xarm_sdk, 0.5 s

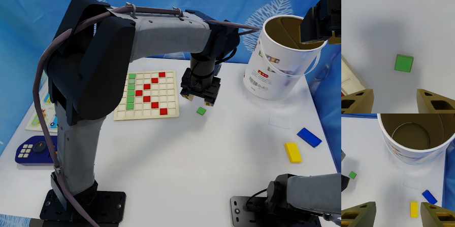R 274 -270 301, 45 1 -90, 0 -100 -1, 44. L 295 -58 69, 8 -6 -99, -38 -93 2, 40. Camera -81 6 554, 55 3 -83, 4 -100 -1
right.set_servo_cartesian([273.6, -269.9, 301.0, -179.1, -26.5, -0.3])
right.set_gripper_position(396)
left.set_servo_cartesian([295.5, -57.9, 69.3, 178.8, -5.7, -22.1])
left.set_gripper_position(362)

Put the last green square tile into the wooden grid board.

right.set_servo_cartesian([273.6, -269.7, 300.9, -179.0, -26.4, -0.4])
right.set_gripper_position(406)
left.set_servo_cartesian([299.8, -67.2, 34.0, 180.2, -4.4, -33.0])
left.set_gripper_position(365)
